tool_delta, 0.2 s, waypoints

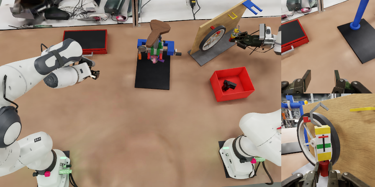R 592 1120 889, -95 19 26, 27 3 96, 21. L -270 1025 601, 30 77 56, 89 0 -46, 50. Camera 1267, -1 91 41, 100 1 0

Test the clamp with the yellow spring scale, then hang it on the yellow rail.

R504512494500500499480 L500500500500500500499
